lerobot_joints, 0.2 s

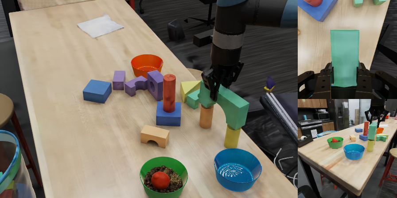R joints -201 -105 119 -104 -90 46, 396 -8 149, 1 0 -100, -92 -39 -1, 29. Camera 740 744 729, -15 -79 -60, -98 19 0
{"j1.pos": -200.8, "j2.pos": -104.9, "j3.pos": 118.6, "j4.pos": -104.1, "j5.pos": -90.1, "j6.pos": 46.1, "grip.pos": 34}

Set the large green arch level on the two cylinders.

{"j1.pos": -200.9, "j2.pos": -104.6, "j3.pos": 119.7, "j4.pos": -105.2, "j5.pos": -90.1, "j6.pos": 46.2, "grip.pos": 0}
